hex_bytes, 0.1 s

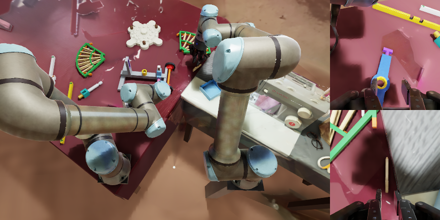R 169 904 797, -8 99 -8, 69 0 -73, 24. L -219 916 459, -65 76 1, -25 -23 94, 43. Camera 975, -1 88 47, 100 1 0

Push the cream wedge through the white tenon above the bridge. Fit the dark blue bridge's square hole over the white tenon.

800800800800800800BB882B7E881F7FD8348B0803
